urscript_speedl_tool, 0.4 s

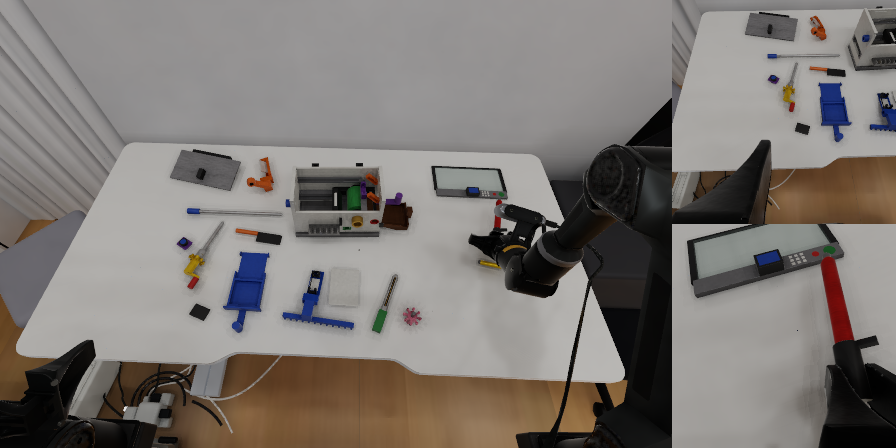R 363 642 376, 21 66 72, 94 6 -33, 18. L -305 344 72, 3 65 76, 100 2 -5, 100. Camera 684, 0 84 54, 100 0 0

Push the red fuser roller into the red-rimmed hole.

speedl(in_tool([-0.045, -0.097, -0.077, -0.02, 0.02, -0.26]), a=5) # right
rq_move(255) # right
speedl(in_tool([0.000, 0.000, 0.000, 0.00, 0.00, 0.00]), a=5) # left
rq_move(0) # left
